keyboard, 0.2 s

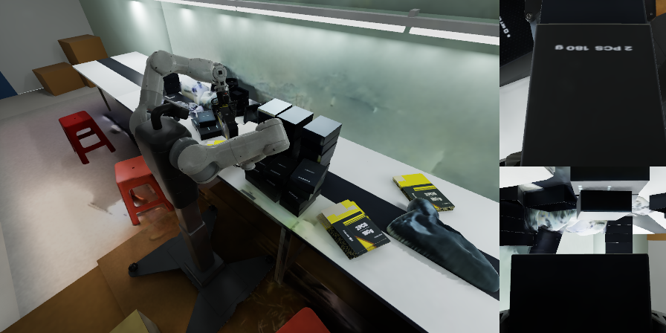R -108 737 1046, -33 21 92, -94 0 -34, 53. L -135 654 1121, 16 88 -44, -94 0 -34, 58. Camera 974, -1 67 74, 100 1 0

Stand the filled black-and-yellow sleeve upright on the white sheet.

R> f1 x41 L> x11
